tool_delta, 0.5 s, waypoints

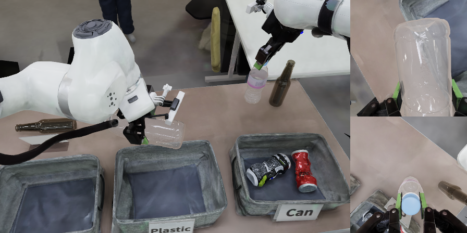R 256 491 642, -20 96 19, 69 0 72, 33. L -73 576 456, 20 97 13, -24 17 -95, 75. Camera 748, 0 75 66, 100 0 0

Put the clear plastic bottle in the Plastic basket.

R500500500500500500467 L550532515510496483460
